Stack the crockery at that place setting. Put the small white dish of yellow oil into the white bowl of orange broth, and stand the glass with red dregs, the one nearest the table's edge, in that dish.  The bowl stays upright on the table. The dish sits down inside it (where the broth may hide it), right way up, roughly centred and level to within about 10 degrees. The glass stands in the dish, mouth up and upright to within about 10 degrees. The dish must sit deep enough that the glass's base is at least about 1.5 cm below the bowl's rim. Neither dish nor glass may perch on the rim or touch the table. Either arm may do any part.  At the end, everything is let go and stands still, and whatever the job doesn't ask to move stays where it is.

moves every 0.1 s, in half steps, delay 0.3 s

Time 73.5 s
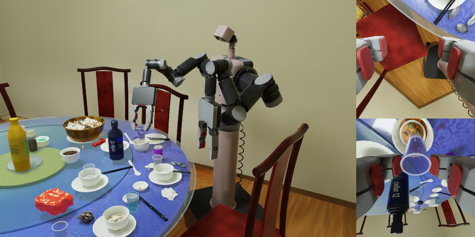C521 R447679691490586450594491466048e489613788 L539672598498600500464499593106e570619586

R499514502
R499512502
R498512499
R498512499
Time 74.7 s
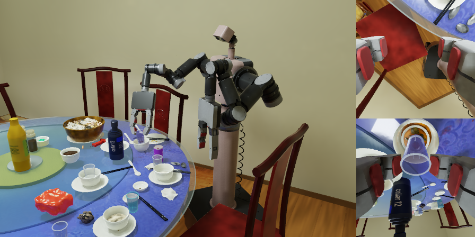C521 R446687692490586450593490465048e490617789 L539672598498600500464499593106e570619586

R502506501
R500504500
R500504500
R500506500
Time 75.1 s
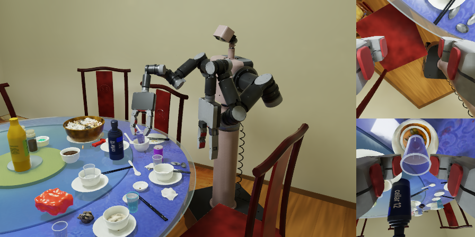C521 R447688692490586450593490465048e490618789 L539672598498600500464499593106e570619586

R500506500
R500504500
R500504500
R500504500
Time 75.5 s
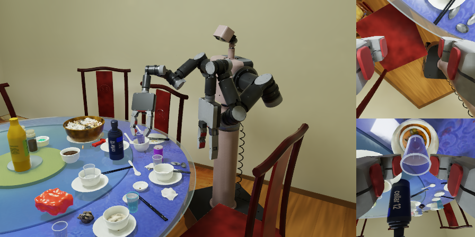C521 R447689691490586450593490465048e490619789 L539672598498600500464499593106e570619586

hold
hold
hold
hold
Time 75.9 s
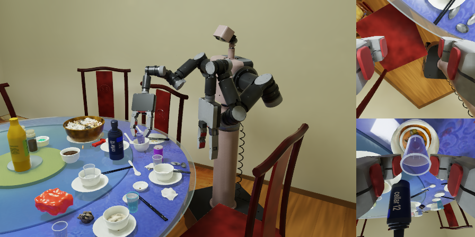C521 R447690691490586450593490465048e490619789 L539672598498600500464499593106e570619586

hold
R500502500
R500504500
R500506500
R498506499
R498504499
R498504499
hold
